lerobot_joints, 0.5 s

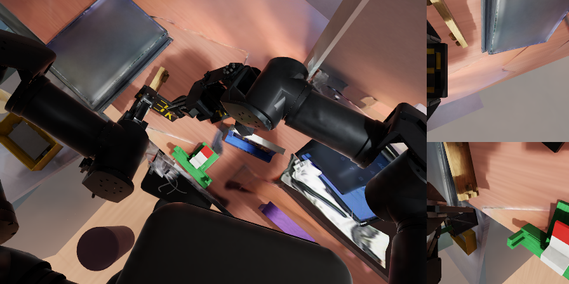R joints -63 -10 86 -82 116 -43 -26, 345 190 133, -24 71 -67, -94 1 35, 7. L joints -77 47 -134 -132 -105 -89 -102, 345 262 148, 94 0 -34, 29 -50 82, 62. Camera 154 28 853, 19 6 -98, 31 -95 0
{"right_j1.pos": -63.1, "right_j2.pos": -10.5, "right_j3.pos": 86.3, "right_j4.pos": -82.2, "right_j5.pos": 115.8, "right_j6.pos": -43.2, "right_j7.pos": -25.9, "right_grip.pos": 7, "left_j1.pos": -76.8, "left_j2.pos": 47.5, "left_j3.pos": -134.1, "left_j4.pos": -131.9, "left_j5.pos": -104.6, "left_j6.pos": -88.7, "left_j7.pos": -102.2, "left_grip.pos": 58}

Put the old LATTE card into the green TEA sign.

{"right_j1.pos": -63.1, "right_j2.pos": -10.3, "right_j3.pos": 86.3, "right_j4.pos": -81.9, "right_j5.pos": 115.9, "right_j6.pos": -43.1, "right_j7.pos": -26.2, "right_grip.pos": 0, "left_j1.pos": -76.3, "left_j2.pos": 47.4, "left_j3.pos": -133.6, "left_j4.pos": -131.8, "left_j5.pos": -103.8, "left_j6.pos": -88.9, "left_j7.pos": -103.0, "left_grip.pos": 74}
